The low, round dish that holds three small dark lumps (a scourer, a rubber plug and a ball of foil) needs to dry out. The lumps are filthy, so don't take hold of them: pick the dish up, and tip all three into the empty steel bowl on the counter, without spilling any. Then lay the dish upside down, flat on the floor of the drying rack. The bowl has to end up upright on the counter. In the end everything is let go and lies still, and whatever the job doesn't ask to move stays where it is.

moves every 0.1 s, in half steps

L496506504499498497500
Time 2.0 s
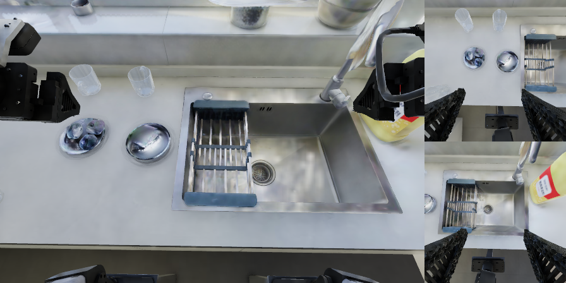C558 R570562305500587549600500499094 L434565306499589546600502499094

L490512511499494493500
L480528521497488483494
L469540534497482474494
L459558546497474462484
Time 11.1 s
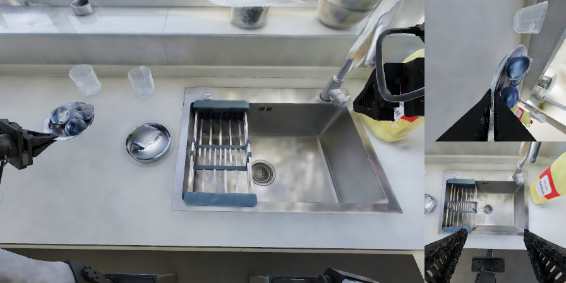C558 R570562305500587549600500499094 L395616326539563568527422557007

L496492507505502503495
L496494507505502503495
L497494505
L496494507
L496494507
L496494507
L497494505
L496494507
L497494505
L497494505
L497494505
L504492504
L512490504502500501495
L531488500500498500495
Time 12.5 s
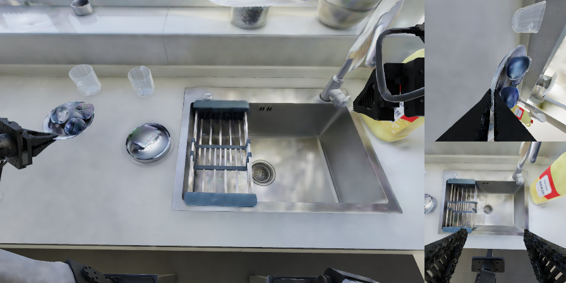C558 R570562305500587549600500499094 L396615326538562568527422556007

L551488497498496499495
L577494490495490497495
L594500492493488496495
L606508491492484498495
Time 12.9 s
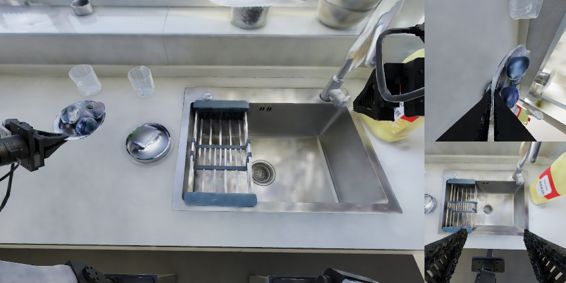C558 R570562305500587549600500499094 L409612323539562568524422557006

L603510492493480501495
L593514493494476504495
L582514497496474504495
L559516503497474505495
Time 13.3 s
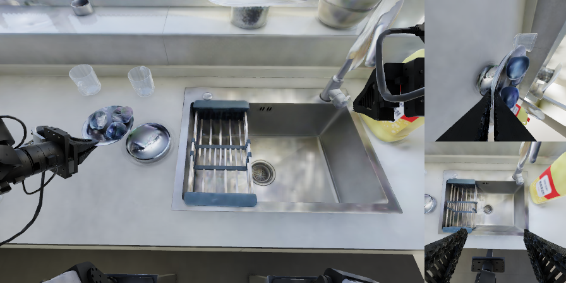C558 R570562305500587549600500499094 L429612319538563568520423560006

L542518506499474506495
L517518511500476509495
L504514513502478510495
L489510517502480510495
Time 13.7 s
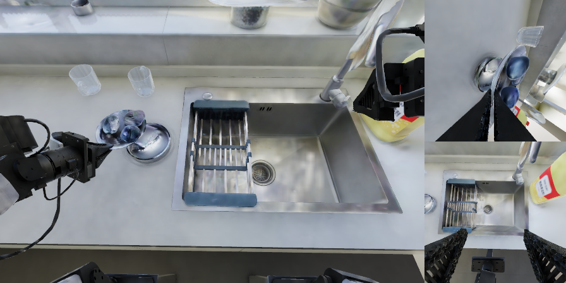C558 R570562305500587549600500499094 L436613317535564568516424563006

L485508517504484511495
L482506518504486511495
L483508516504490511495
L486508515505490512495
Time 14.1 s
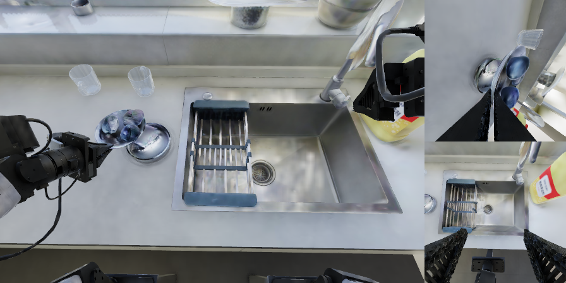C558 R570562305500587549600500499094 L436614317533565569514425564006

L486506515505492512495
L486506515505492512495
L486506515505492512495
L486506515505492512495
L486506515505492512495
L486506515505492512495
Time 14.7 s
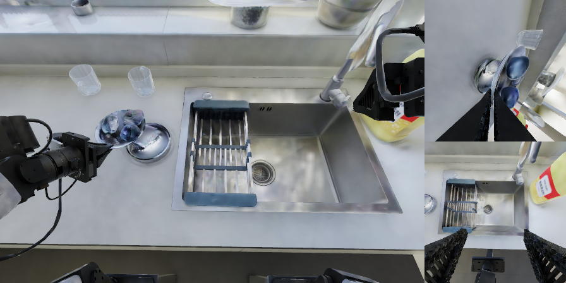C558 R570562305500587549600500499094 L436614318532565569515425564006

L486506515504492511495
L487504513504492509495
L487500513505494507495
L487498512505496507495
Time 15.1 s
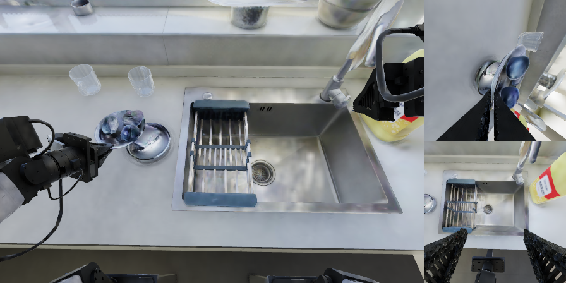C558 R570562305500587549600500499094 L435615318530565569515425564006

L490498511505496507495
L490498511505496507495
L490498511504496506495
L490498511504496506495
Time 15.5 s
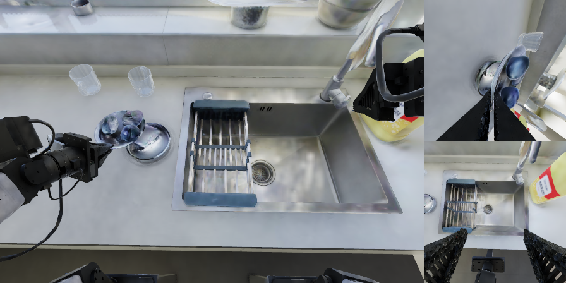C558 R570562305500587549600500499094 L435615318530565569515425564006

L490496511504496506495
L490496511504498506495
L490496511504498504495
L492496512504498504495
L492496512504498504495
L490496511504498504495
L488498514506500510495
L486502518507504513495
L477508527509514522495
L470514537510522530495
L459522549511534541495
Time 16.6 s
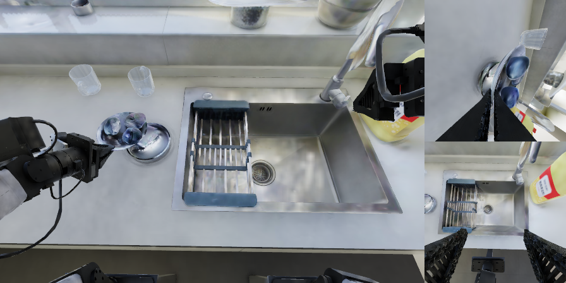C558 R570562305500587549600500499094 L435618319531567567524426563006

L452516563517542551495
L450508569523548556495
L450510567524550559495
L457508563525550557495
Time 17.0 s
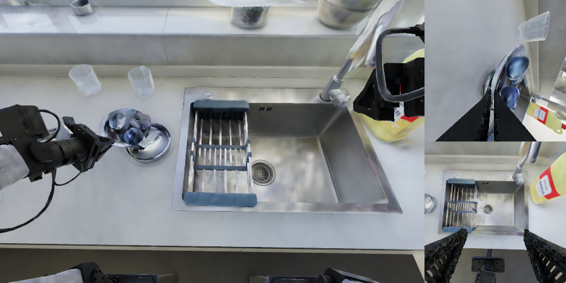C558 R570562305500587549600500499094 L431621326532570564552430549006

L462506562525550557495
L471502557525548553495
L481498555524548550495
L485496551524544546495
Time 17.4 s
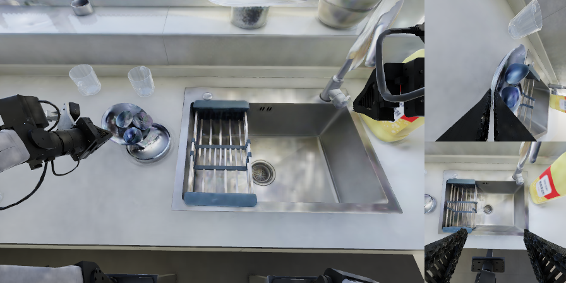C558 R570562305500587549600500499094 L428621332532570564575440528006

L493494548522542545495
L499494542522540540495
L501492538521538538495
L500490536522534536495
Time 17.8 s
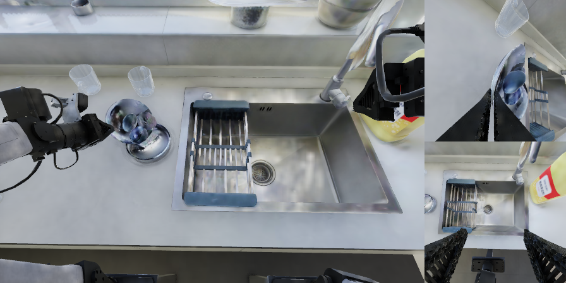C558 R570562305500587549600500499094 L430620336533569564588452507006

L502488537520534535495
L504486536521532533495
L503484538521532533495
L503486533519530532495
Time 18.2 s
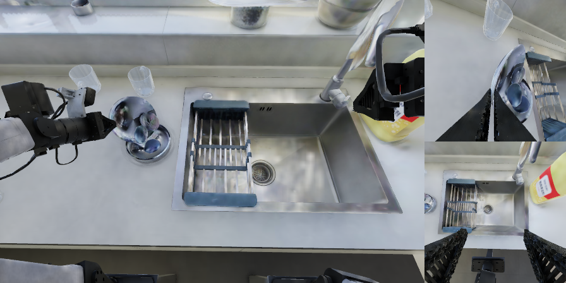C558 R570562305500587549600500499094 L432618338534568565593465489006

L503484530520528531495
L502484528520526531495
L503480526520524528495
L503474526521522529495
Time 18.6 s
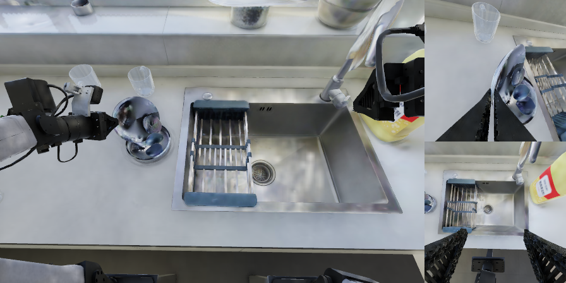C558 R570562305500587549600500499094 L433617339535568565594476475006

L503468526522520527495
L503462526524520528495
L501456525525520526495
L502450523527520527495
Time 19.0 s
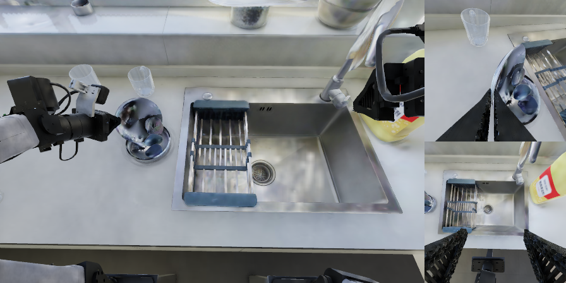C558 R570562305500587549600500499094 L435616339536567565592486464006

L503450524527520527495
L506450523528520530495
L507452522526522529495
L505452521528522530495
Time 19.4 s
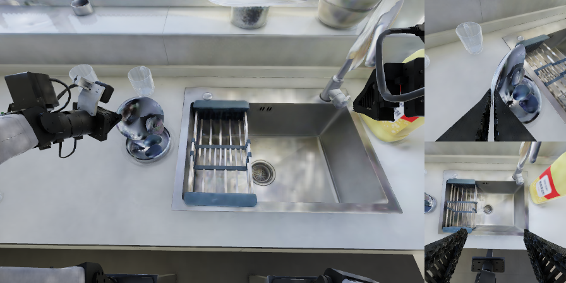C558 R570562305500587549600500499094 L437612340536565567589498454006

L505452521528522530495
L508450520530524533495
L511446519532526534495
L512440517533526537495
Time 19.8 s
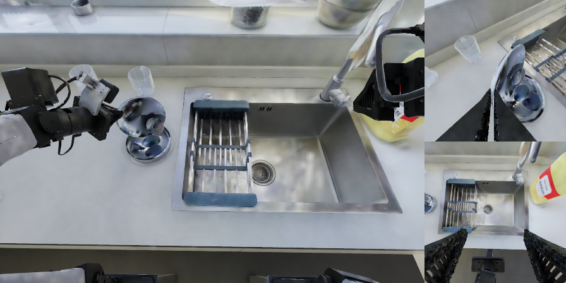C558 R570562305500587549600500499094 L439608340537563569581514444006

L510438516534526535495
L508428515535520533495
L504420513535516529495
L504408511535510524495
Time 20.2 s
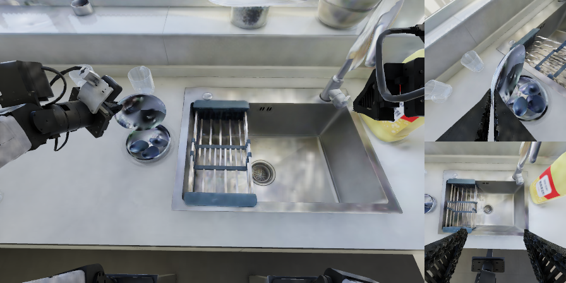C558 R570562305500587549600500499094 L441600339537558573572532438007

L502402510533504519495
L516402517532502521495
L531406527532502525495
L559422543533506537495
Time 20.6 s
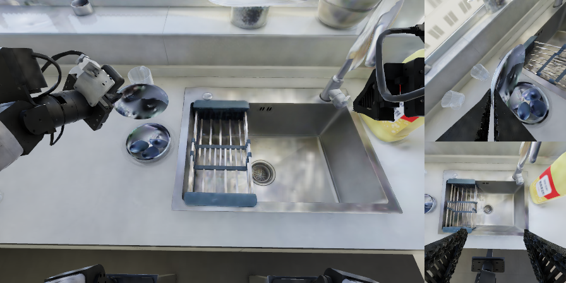C558 R570562305500587549600500499094 L447589339536552578566545439007

L575434556535508547495
L596452562537508559495
L607466568541508566495
L612490561543504566495
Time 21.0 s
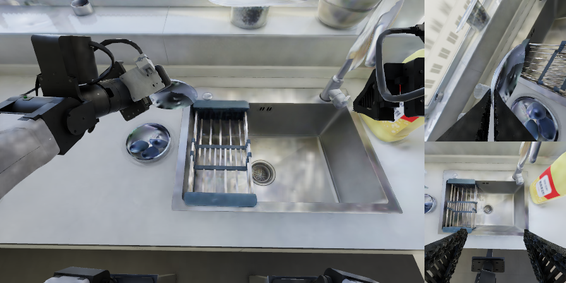C558 R570562305500587549600500499094 L469586343536550579542567438007

L612512554543502566495
L604532537545498561495
L601550522547494558495
L588572504544492551495
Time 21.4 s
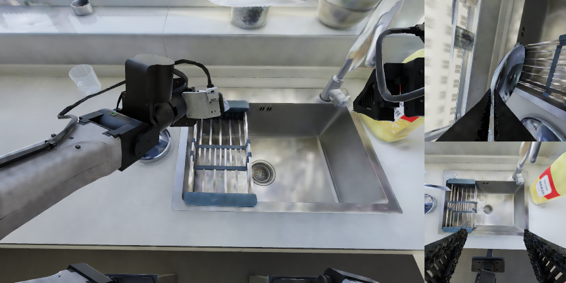C558 R570562305500587549600500499094 L493595342533547582511584447007

L580576498544490545495
L557558498543488535495
L544540502541486525495
L521514511537482515495
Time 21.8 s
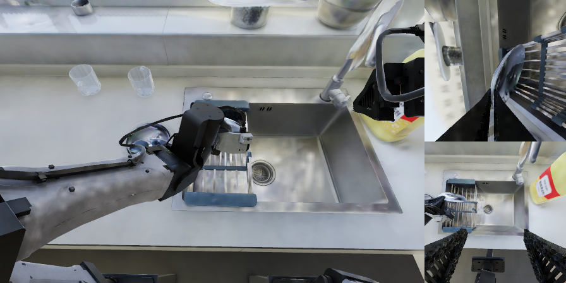C558 R570562305500587549600500499094 L506610337529544585491590457007

L510500516532482507495
L495490520526482502495
L488488519520482501495
L485492517515484501495
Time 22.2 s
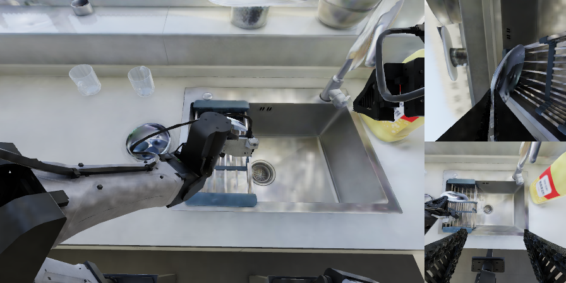C558 R570562305500587549600500499094 L508609337527537589490593464007

L487498513511486501495
L487504512509488500495
L487506512508488502495
L487506512508488502495
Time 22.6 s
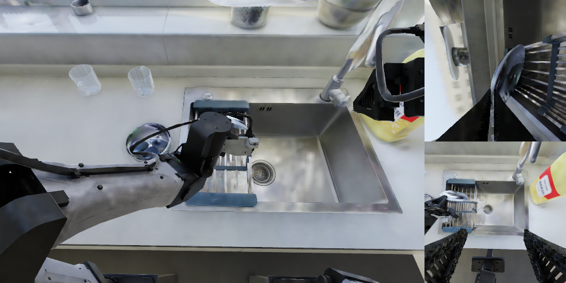C558 R570562305500587549600500499094 L508608338527536589490593466007

L487506512508488502495
L487506512506488501495
L487508512506488501495
L487508512506488501495
L487508512506488501495
L487508512506488501495
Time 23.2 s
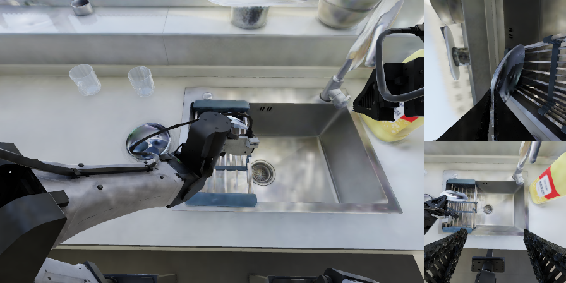C558 R570562305500587549600500499094 L508608338527535590490594466007

L487508512506488501495
L489506508506488501495
L490498506506492501495
L496492504504494500495
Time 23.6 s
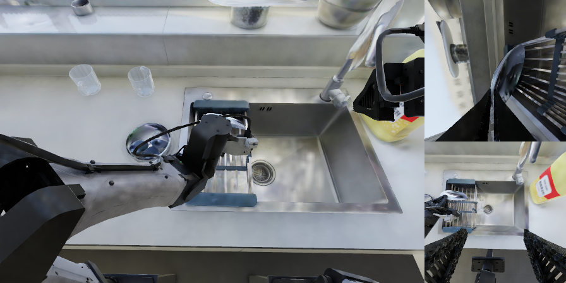C558 R570562305500587549600500499094 L507610339523534591490594467007

L498492504
L499494502
L500494500
L502496501
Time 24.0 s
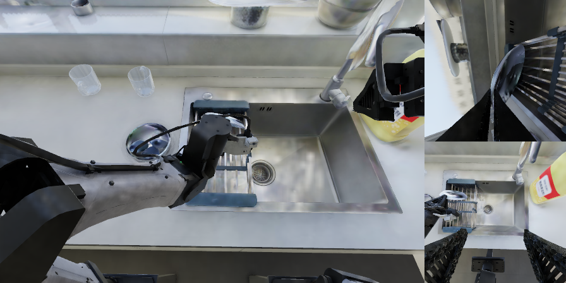C558 R570562305500587549600500499094 L507610339522534592490594467007

L502496501
L502496501
L502496501
L502496501
L500506504
L500518509
L498544517501502498495
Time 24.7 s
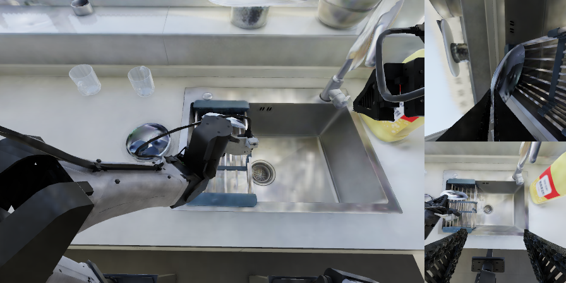C558 R570562305500587549600500499094 L507611339521533592491594468006

L495566522
L494574521
L494568521
L495546520504504493495
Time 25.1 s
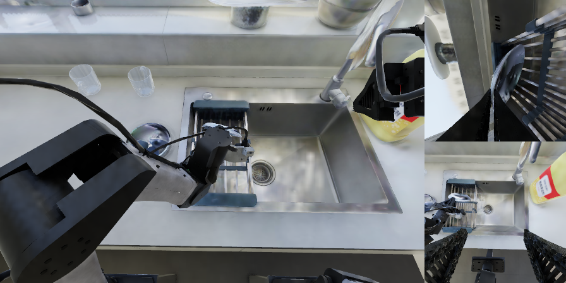C558 R570562305500587549600500499094 L506626341520536591488593466006

L499530515505506491495
L502522510505506491495
L502524505504506493495
L498526499500506496514
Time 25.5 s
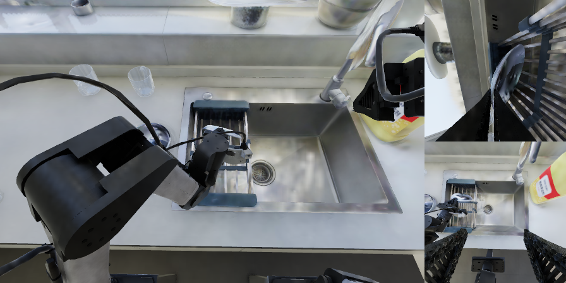C558 R570562305500587549600500499094 L507629342521533592491594468007

L495528493
L493538483493504501506
L491548478487506503500
L493558474482506504500
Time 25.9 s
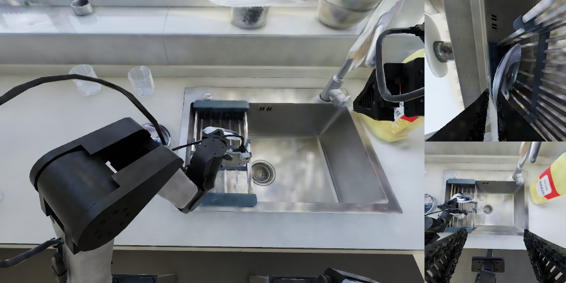C558 R570562305500587549600500499094 L506632341521532592492595469015

L490562475479504505500
L495568479478504504507
L495574479473504504507
L497580483472504506509
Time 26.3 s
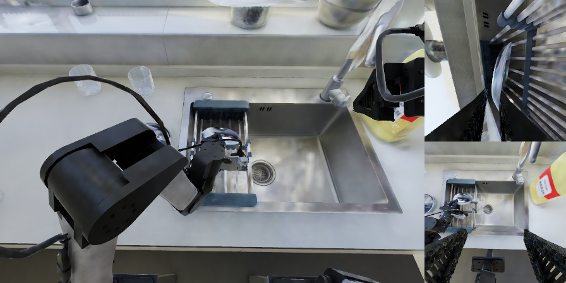C558 R570562305500587549600500499094 L505637339520536591491593465022

L499582484470504505506
L501582489470506505507
L504578496473506504500
L506568496476506503514
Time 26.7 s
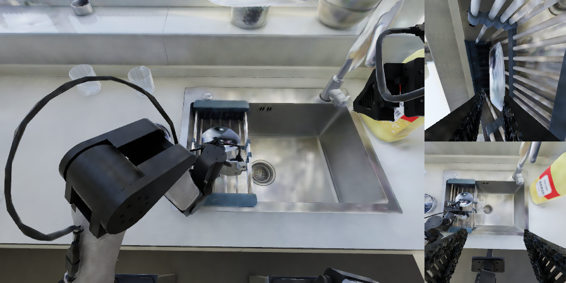C558 R570562305500587549600500499094 L505645338520543588489590458033

L505562494476504503512
L498552481476504503507
L497544471477504502500
L493538461479504503500
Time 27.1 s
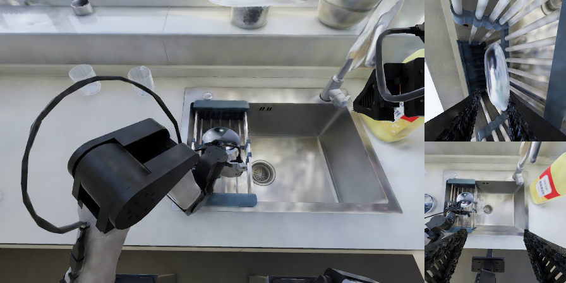C558 R570562305500587549600500499094 L505648338519546587489589455042

L487534451478504504500
L486518444478504504500
L491494446481504502500
L492454453484504501508
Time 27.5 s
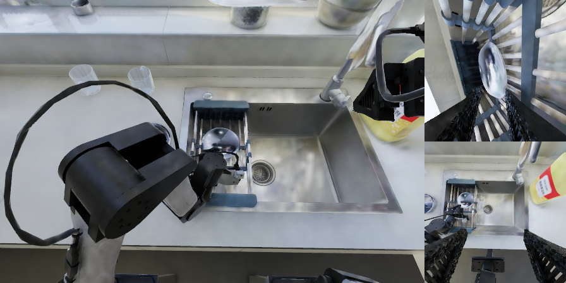C558 R570562305500587549600500499094 L503648331520551584487586451044

L496420464487502500508
L493392470486502502507
L487388469483502507500
L480400465478500512500
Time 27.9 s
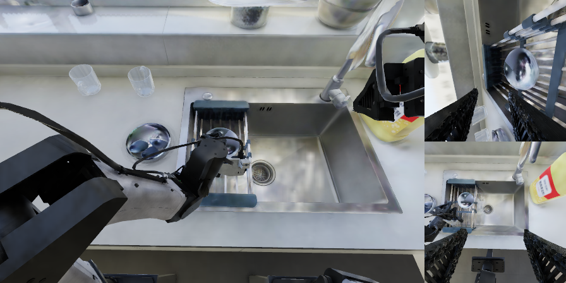C558 R570562305500587549600500499094 L504624330524545586492589455053

L481408470475500514500
L484438474475500514500
L482466473476500517500
L479506471476500517500
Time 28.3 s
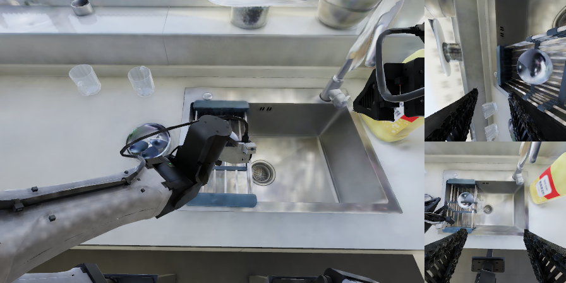C558 R570562305500587549600500499094 L505609330523547585491588454053

L481522475477500515500
L483518480482500509500
L489506486487500507500
L493500487489500504500
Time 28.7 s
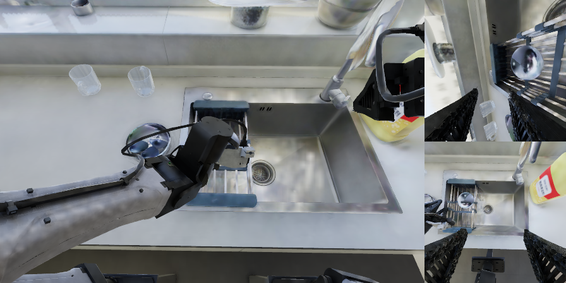C558 R570562305500587549600500499094 L503612328521552583487585450053

L492498489490500502500
L494496490492500503500
L494496490492500503500
L494496490492500503500
L494496490492500503500
L494496490492500503500
L494496490492500503500
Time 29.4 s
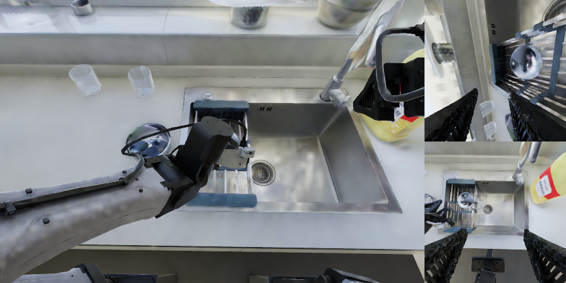C558 R570562305500587549600500499094 L503612328521552583487585449053

L494498490493500501500
L494502490493500501500
L496508491492500503500
L496514491491500504500
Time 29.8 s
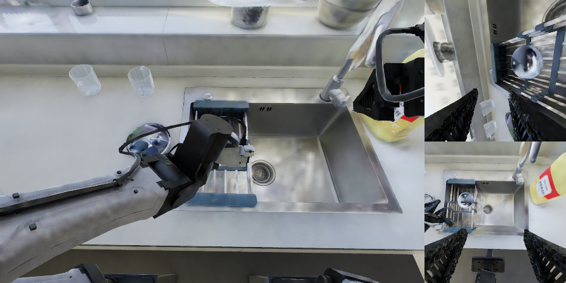C558 R570562305500587549600500499094 L503610327521553582488585449053

L496512494494502504500
L496510494494502504500
L496512494494502504500
L496512494494502504500
L498510495494502504500
L498510495494502504500
L498510495495502502500
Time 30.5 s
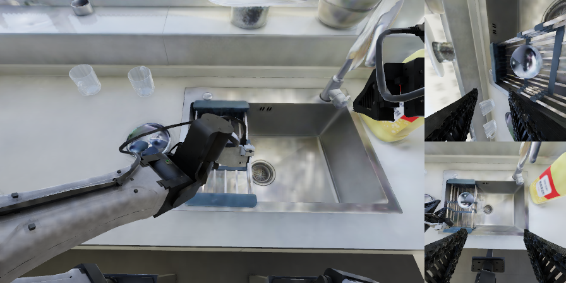C558 R570562305500587549600500499094 L503610327521553582488585448053

L496510494495502502500
L496512494495502502500
L498512495495502502500
L496512494495502502500
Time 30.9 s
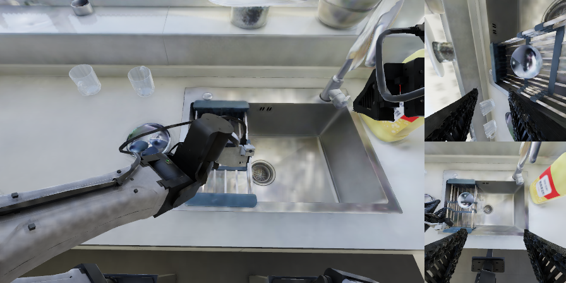C558 R570562305500587549600500499094 L503610327521553582488585448053

L496512494495502502500
L496510494495502502500
L496512494495502502500
L496512494495502502500
